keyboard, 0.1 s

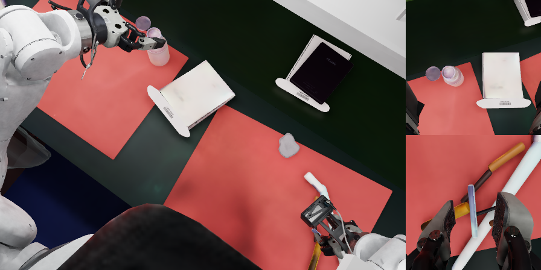R 297 948 -1, -23 94 27, 76 0 65, 40. L -116 678 413, 66 55 52, 62 0 -79, 120. Camera 1029, 0 97 24, 100 0 0

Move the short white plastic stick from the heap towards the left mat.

R> a1 f3 k2 q1 l1 x19
